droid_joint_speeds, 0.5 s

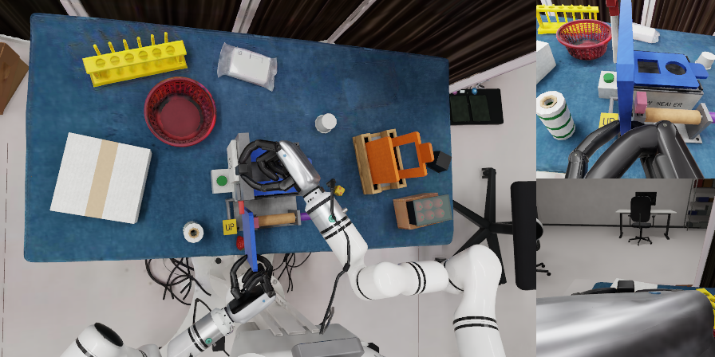R joints 59 -109 55 -108 -11 62 -47, 408 137 293, -11 98 -17, 99 11 0, 18, tips -9 99 114, -28 115 144, -26 72 85, -38 80 64, -56 81 57. L joints -25 -107 29 -86 109 91 130, 229 92 148, 86 5 -51, 11 -99 8, 8, tips 19 99 104, 47 114 133, 41 79 83, 54 82 67, 68 86 54. Camera 348 258 949, 6 -25 -97, 0 -97 25

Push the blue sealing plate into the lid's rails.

[0.00, 0.00, 0.00, 0.00, 0.01, 0.00, 0.00, 1.00, 0.000, 0.000, 0.000, 0.000, 0.000, 0.000, 0.000, 0.000, 0.000, 0.000, 0.000, 0.000, 0.000, 0.000, 0.000, -0.08, 0.06, -0.04, -0.01, -0.04, -0.03, -0.05, 1.00, 0.000, 0.000, 0.000, 0.000, 0.000, 0.000, 0.000, 0.000, 0.000, 0.000, 0.000, 0.000, 0.000, 0.000, 0.000]
